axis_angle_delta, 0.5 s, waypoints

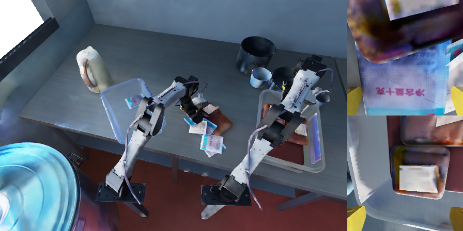R 383 -506 195, 20 -14 -97, -93 28 -23, 82. L 391 -98 27, -16 -35 -93, -81 -49 32, 90. Camera -179 -20 890, 56 3 -83, 3 -100 -1

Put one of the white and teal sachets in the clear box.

right position: 0.0 0.0 0.0; gripper: 8.2
left position: 0.1 -0.3 -1.0; rotation: 0.47 -0.31 -0.83 0.6; gripper: 6.9
